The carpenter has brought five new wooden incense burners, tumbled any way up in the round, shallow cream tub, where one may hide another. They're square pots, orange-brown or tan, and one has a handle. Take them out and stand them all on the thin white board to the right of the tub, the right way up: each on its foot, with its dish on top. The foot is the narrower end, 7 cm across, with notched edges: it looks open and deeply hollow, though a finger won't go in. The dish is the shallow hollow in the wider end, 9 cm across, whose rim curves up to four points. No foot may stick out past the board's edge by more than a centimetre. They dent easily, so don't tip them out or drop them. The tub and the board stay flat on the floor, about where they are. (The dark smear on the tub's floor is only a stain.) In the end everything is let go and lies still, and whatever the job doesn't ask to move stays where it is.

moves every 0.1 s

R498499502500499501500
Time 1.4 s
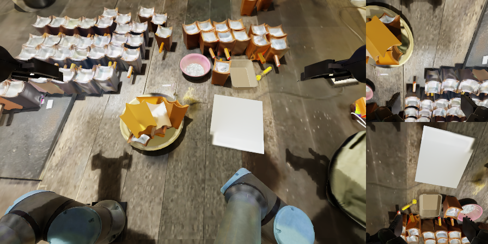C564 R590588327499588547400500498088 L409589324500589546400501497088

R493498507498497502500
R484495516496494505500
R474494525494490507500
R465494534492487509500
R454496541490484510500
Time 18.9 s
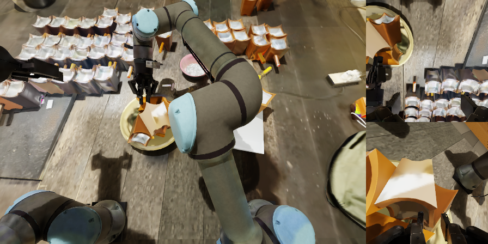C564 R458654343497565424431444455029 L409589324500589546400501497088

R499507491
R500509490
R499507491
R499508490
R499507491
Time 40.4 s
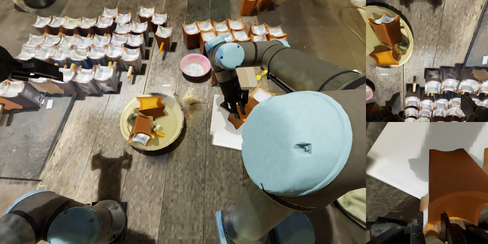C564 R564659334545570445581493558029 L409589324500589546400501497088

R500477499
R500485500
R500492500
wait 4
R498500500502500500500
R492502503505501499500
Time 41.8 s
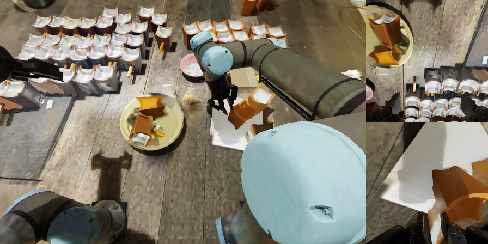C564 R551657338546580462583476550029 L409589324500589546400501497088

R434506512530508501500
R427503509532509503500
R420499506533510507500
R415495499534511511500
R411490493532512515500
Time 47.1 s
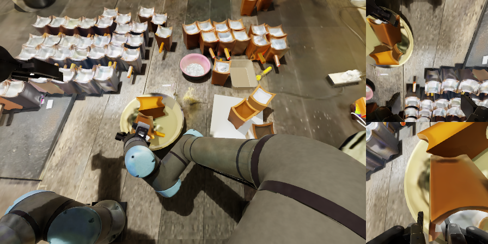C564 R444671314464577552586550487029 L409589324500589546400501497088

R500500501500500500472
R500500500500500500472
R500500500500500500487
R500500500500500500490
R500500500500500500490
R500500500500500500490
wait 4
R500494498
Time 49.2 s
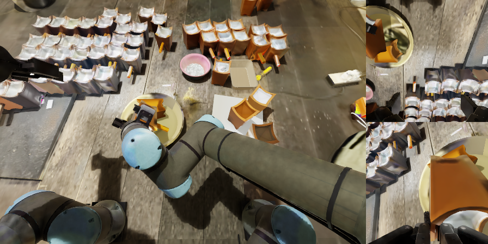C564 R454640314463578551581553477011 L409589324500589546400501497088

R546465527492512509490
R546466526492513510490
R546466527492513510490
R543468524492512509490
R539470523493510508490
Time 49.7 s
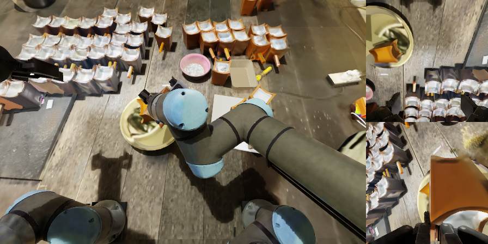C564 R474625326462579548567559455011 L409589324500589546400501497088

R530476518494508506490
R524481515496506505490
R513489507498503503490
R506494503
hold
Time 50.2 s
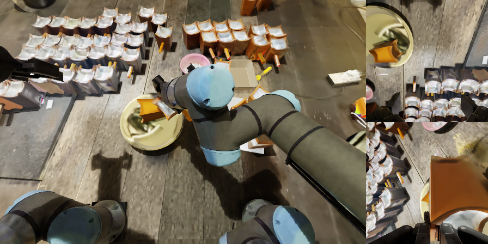C564 R482619331460579546560561448011 L409589324500589546400501497088

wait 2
R502502503499502500490
R510510514495506503490
R522521529490513507490
R537532543484520511490
R549540551480526514490
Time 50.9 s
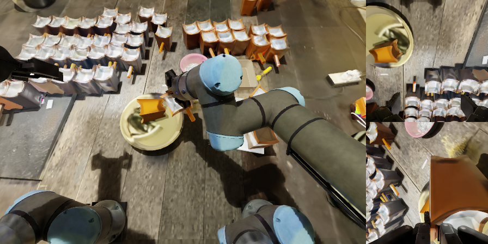C564 R490627342461581543544557431011 L409589324500589546400501497088

R562545556477531518490
R572546557476534522490
R582547555476537524490
R588543550477538526490
R590540542478538526490
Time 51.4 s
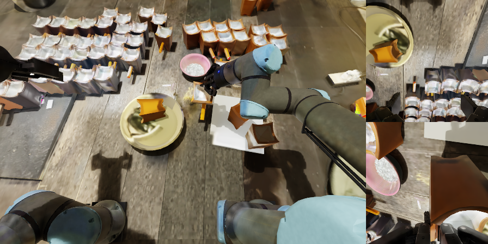C564 R525647366453580536481531407011 L409589324500589546400501497088

R588534535480536527490
R581528526483533525490
R571522519487528522490
R555516512490521517490
R535510507494513511490
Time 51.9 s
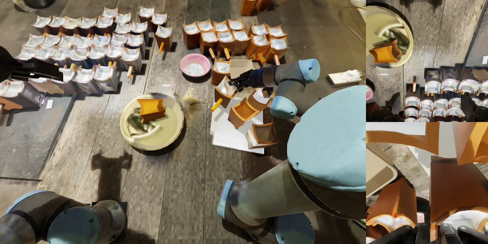C564 R557657376444571542437497422011 L409589324500589546400501497088

R515505503497506505490
R504501501
hold
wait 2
R499506499
R499511499
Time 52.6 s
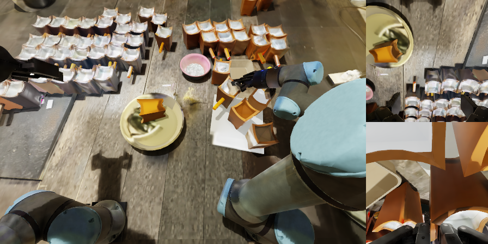C564 R559659377444571543435494425011 L409589324500589546400501497088

R499515499
R500515500
R500512500
R500510500500501499490
R500507500
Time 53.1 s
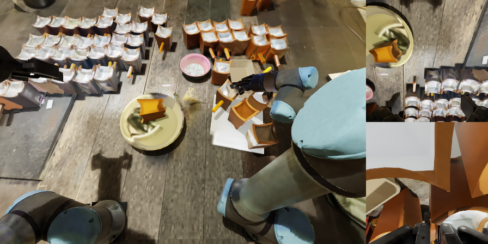C564 R559664377444571543434494425011 L409589324500589546400501497088

R499506500
R499504500
R499503500
R499502499500500501518
R499502499500500501518
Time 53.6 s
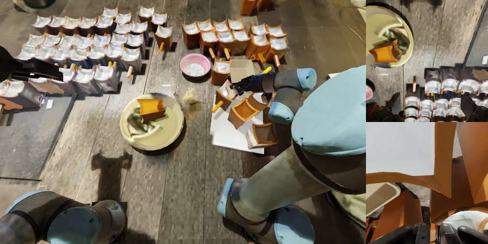C564 R559665377445571544434495425011 L409589324500589546400501497088

R499501499499500500518
R500501500500500500510
hold
hold
hold
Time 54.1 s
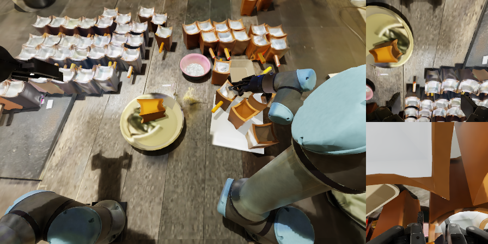C564 R559665377444571544434494425029 L409589324500589546400501497088

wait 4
R500493500
R500487500
R501476501
R501471501
R502463499
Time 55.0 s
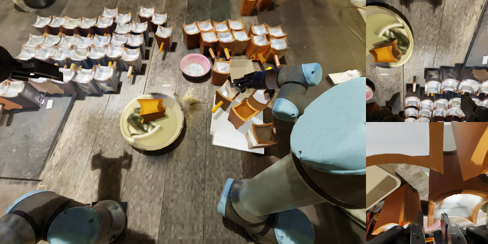C564 R559658377444571543434494425029 L409589324500589546400501497088

R503459498
R506452496500500499540
R507447496500500500540
R508443494500500500540
R509442493501500500540
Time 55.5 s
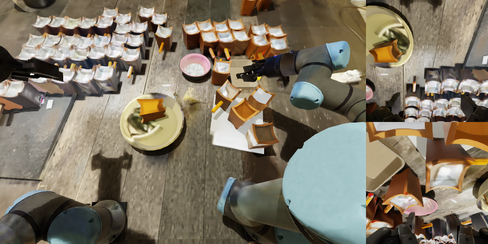C564 R562636375444571543434493425061 L409589324500589546400501497088

R512442490501500499534
R515443488501500499521
R516448488500500500509
R515453489
R512463491
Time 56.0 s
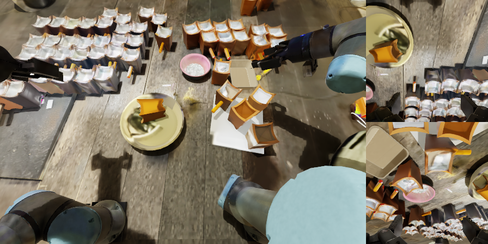C564 R568613370444571543434493425088 L409589324500589546400501497088

R509470492
R504483496
R502491499
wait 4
R499500500501499500500
R497502500501497498500
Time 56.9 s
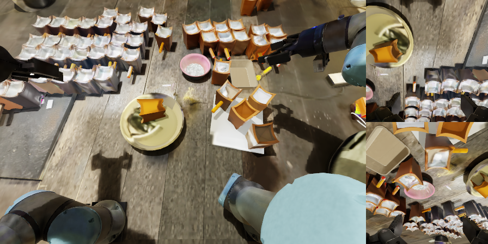C564 R570607368444571543434494425088 L409589324500589546400501497088

R495504500501495497500
R492507501501492495500
R490509501502489493500
R487512501503486491500
R484514501503483490500
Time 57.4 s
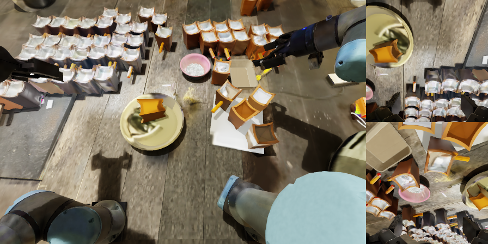C564 R566611369445575537447503415088 L409589324500589546400501497088

R482515502504481489500
R480516502504478488500
R478518501505476487500
R476520501505473487500
R474522501505470486500
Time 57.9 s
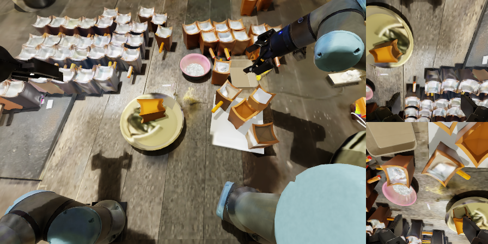C564 R556619369449583523483517403088 L409589324500589546400501497088

R473522501506468486500
R472523500506466485500
R470524499506464486500
R469524499506462486500
R468524498506460487500
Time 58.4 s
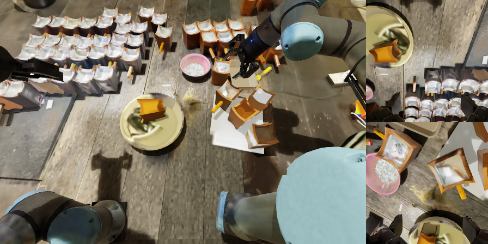C564 R543629369461592507541524412088 L409589324500589546400501497088

R467524498506459487500
R466525498505458487500
R465525497504457487500
R465525496504455488500
R464523495503454489500
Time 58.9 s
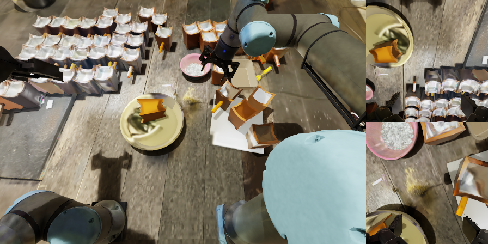C564 R528640368480598494590516460088 L409589324500589546400501497088

R463523495503454489500
R463522495502454489500
R463522494501454489500
R463521494500455490500
R462520492499455490500
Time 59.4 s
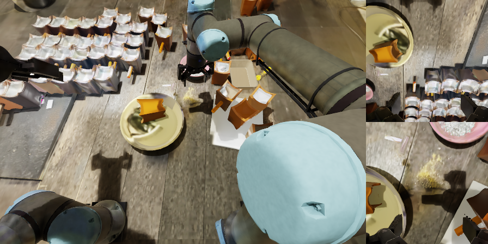C564 R513648366501599490597502523088 L409589324500589546400501497088

R462519492498456490500
R462518492497457490500
R463517492497458490500
R463516491496459491500
R464515490496461491500
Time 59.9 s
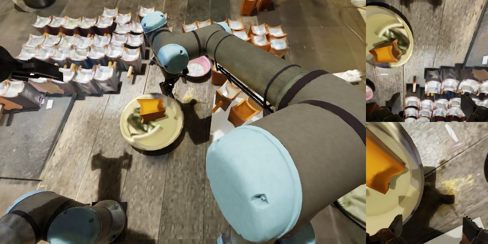C564 R494657362524597494555491583088 L409589324500589546400501497088

R465514490496464491500
R468513490496466491500
R469511490496469491500
R471510490496471491500
R473509490496474492500
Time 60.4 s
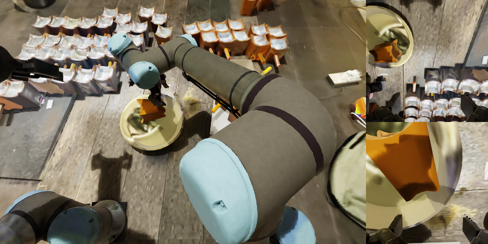C564 R480662358537593504507493599088 L409589324500589546400501497088

R476508491496477493500
R479507492496480494500
R482506493497483494500
R486505494498486495500
R490504495498490496500
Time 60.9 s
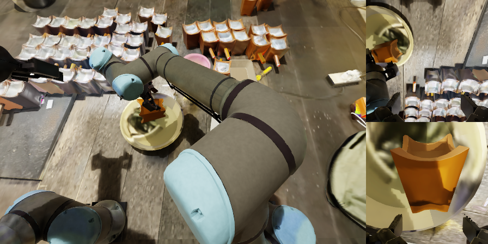C564 R472665354543590511479498598088 L409589324500589546400501497088

R494502497499494498500
R497501499
hold
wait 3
R501505499
R502510499
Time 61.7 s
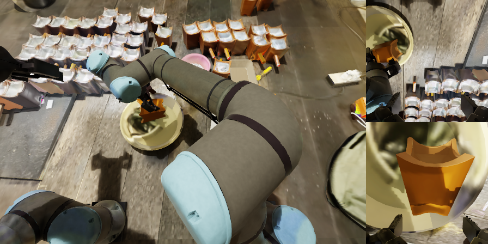C564 R471666354544589512475499597088 L409589324500589546400501497088

R502514500
R502514501
R502513501499501499500
R502513501
R500513501
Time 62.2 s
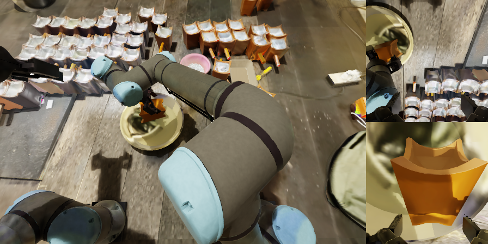C564 R471672354545589511476500597088 L409589324500589546400501497088

R499513501
R499514500
R500514500
R499512500
R499510500
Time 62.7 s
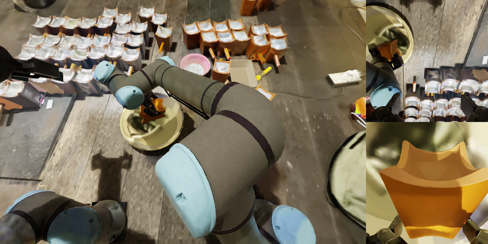C564 R471677354545589511476500597088 L409589324500589546400501497088

R499506500
R500503499
R500501499500500500460
R500500499500500500460
R499500500501500500460
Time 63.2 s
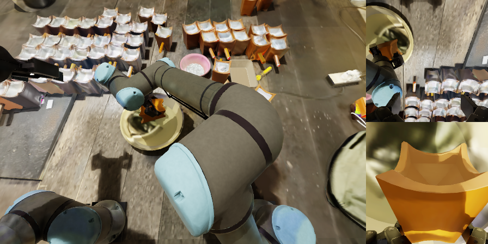C564 R471678354545589511476500597078 L409589324500589546400501497088

R500500500500500500460
R500500500500500500460
R500500500500500500460
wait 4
R500494500
R500488500
R500478500
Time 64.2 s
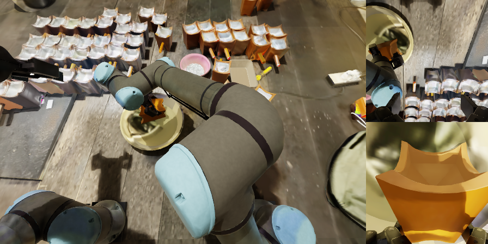C564 R471676353545589511476500597078 L409589324500589546400501497088

R499471501
R503464499500499501490
R507461497
R515464493494493500490
R521471490489489499490
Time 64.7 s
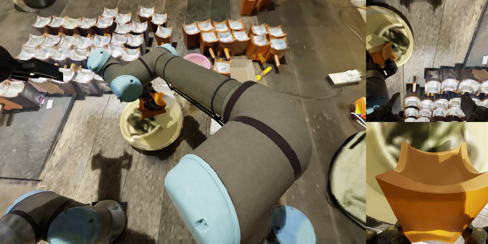C564 R474662352544589510471504596078 L409589324500589546400501497088

R526477488485484499490
R527479487486485500490
R527479486486484500490
R527479486486485500490
R527479486485485500490
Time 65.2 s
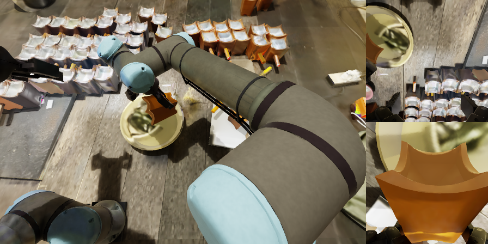C564 R486653346544590500449525583078 L409589324500589546400501497088

R528480487485485500490
R528479486486484500490
R528479486486484499490
R527479486486485499490
R527480487486485499490
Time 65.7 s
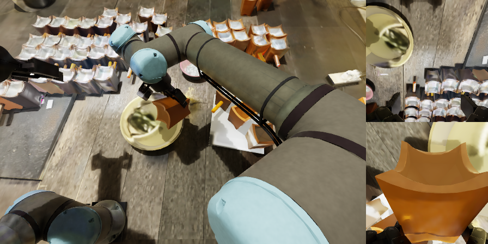C564 R498644340546588491432542560078 L409589324500589546400501497088

R527479487486485500490
R528479486486484500490
R526481487487486500490
R523483489489487500490
R514490494493493500490
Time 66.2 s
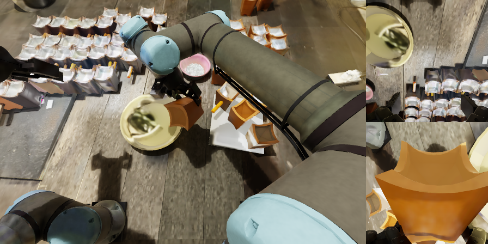C564 R509637334549585484422552535078 L409589324500589546400501497088

R506494497497497500490
hold
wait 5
R501501500500499500490
R502504500498496500490
R505509500495492499490
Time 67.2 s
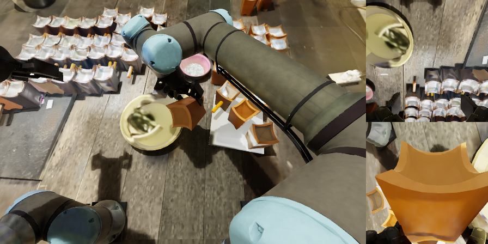C564 R510636334550585483421552532078 L409589324500589546400501497088

R507514499492489498490
R510520498490485498490
R512524497488482498490
R514527496486479498490
R516529495483478497490
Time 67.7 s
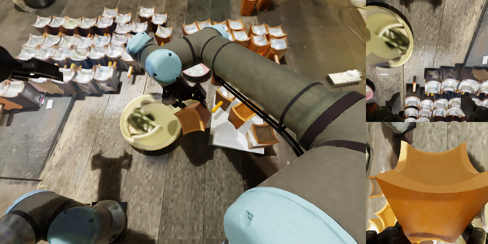C564 R515645332557580483418558500078 L409589324500589546400501497088

R517530493481476497490
R519531493479475497490
R520532492478474497490
R521532491477474497490
R521531489476474497490
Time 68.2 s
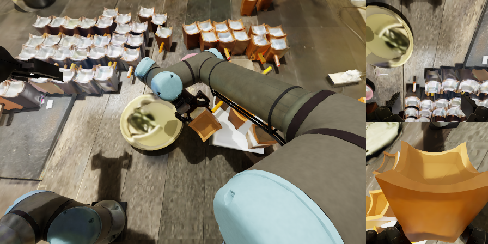C564 R524658329568572482431553451078 L409589324500589546400501497088

R521530489475474498490
R521529488475475497490
R521527488475476497490
R521525488476478497490
R520522489476479498490
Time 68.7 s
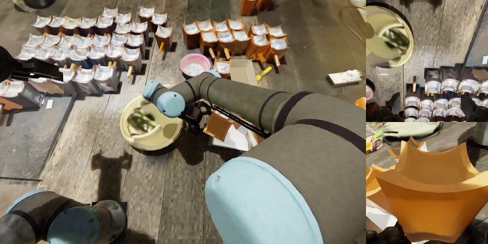C564 R533670324577562484459528413078 L409589324500589546400501497088

R518520489478482498490
R516517490480484498490
R514515491483487498490
R512512492486489498490
R509509494489492498490
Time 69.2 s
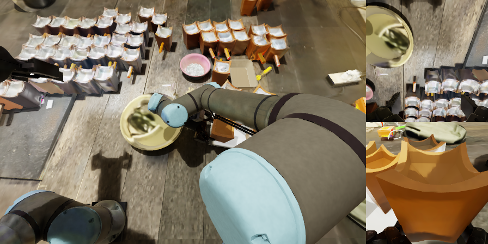C564 R540676320582555485480504402078 L409589324500589546400501497088

R506506496493495499490
R503503498497497500490
R501502499
hold
hold
